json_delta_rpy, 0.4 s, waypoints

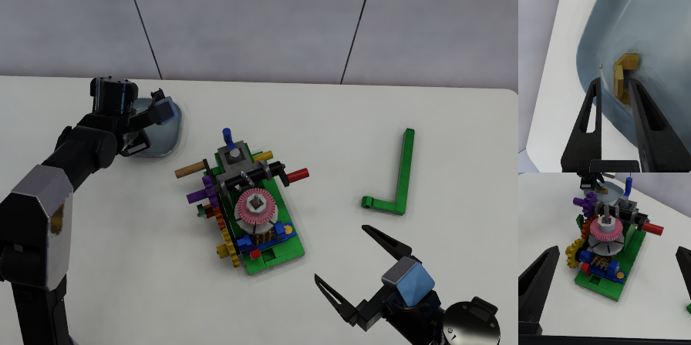R 209 -111 256, 68 69 -24, 71 -71 0, 96. L 530 270 39, 63 2 -77, -70 -40 -59, 25. Camera 71 4 894, 38 1 -93, 3 -100 0

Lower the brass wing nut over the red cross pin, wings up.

{"right": {"position": {"x": 0.0, "y": 0.0, "z": -0.3}, "rotation": {"roll": 0.4, "pitch": -0.4, "yaw": 0.1}, "grip": 1.00}, "left": {"position": {"x": 4.4, "y": 1.9, "z": -12.0}, "rotation": {"roll": 0.2, "pitch": 1.5, "yaw": 0.3}, "grip": 0.00}}
